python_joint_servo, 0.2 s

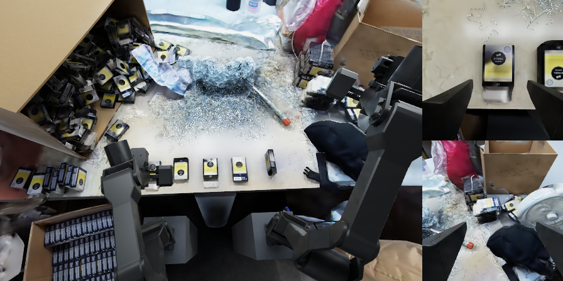R joints -30 72 90 -54 1 1, 298 -357 345, 69 -42 -59, -52 -86 0, 85. L joints 20 54 35 -50 8 19, 196 228 70, 38 0 -93, 0 -100 0, 65. Camera -15 33 770, 42 -2 -91, -4 -100 1
right.servo_j([-0.522, 1.256, 1.572, -0.947, 0.015, 0.012])
right.gripper.move(0.085)
left.servo_j([0.356, 0.943, 0.610, -0.875, 0.133, 0.332])
left.gripper.move(0.065)

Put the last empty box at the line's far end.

finish()
